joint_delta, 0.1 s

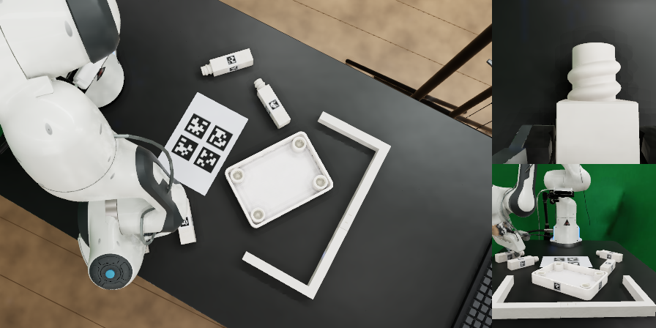R joints -24 23 -19 -148 18 148 34, 232 -253 26, -25 29 -93, 78 63 -1, 36. Camera 479 -200 1058, -7 16 -98, 91 42 1

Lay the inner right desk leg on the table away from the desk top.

R492507506505508497490510
